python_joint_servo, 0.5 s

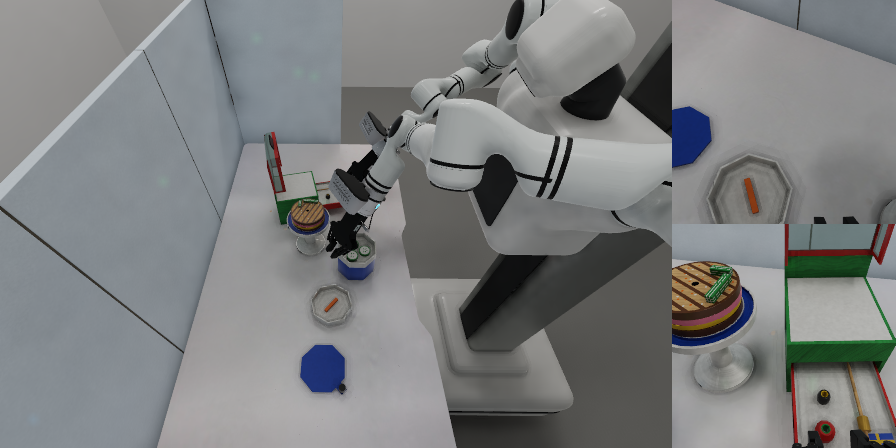R joints -5 86 -124 -116 14 48 34, 346 -248 92, 63 14 -76, 23 -97 1, 28. L joints -102 -119 161 55 114 79 -305, 385 11 114, 46 25 -85, 51 -86 1, 17. Camera 375 431 730, 0 -64 -77, -100 -1 0
right.servo_j([-0.090, 1.507, -2.166, -2.028, 0.244, 0.833, 0.590])
right.gripper.move(0.028)
left.servo_j([-1.772, -2.077, 2.810, 0.962, 1.998, 1.373, -5.326])
left.gripper.move(0.017)

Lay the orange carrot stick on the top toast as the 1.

right.gripper.move(0.029)
left.servo_j([-1.608, -2.125, 2.797, 0.870, 2.084, 1.386, -5.379])
left.gripper.move(0.018)
